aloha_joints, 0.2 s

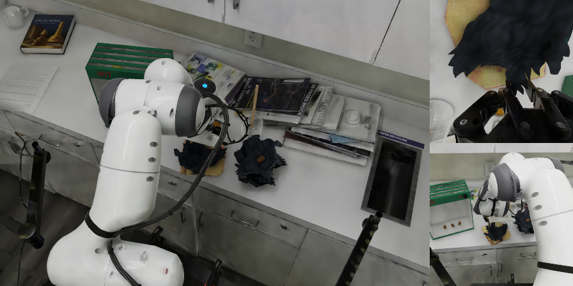R joints 18 52 -1 -103 23 165 -19, 638 188 47, 15 14 -98, -24 97 10, 31. Camera -135 -285 1227, 52 28 -80, 47 -88 0
[0.316, 0.913, -0.025, -1.801, 0.399, 2.887, -0.334, 0.35]

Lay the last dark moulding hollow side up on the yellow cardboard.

[0.309, 0.922, -0.018, -1.794, 0.396, 2.901, -0.350, 0.06]
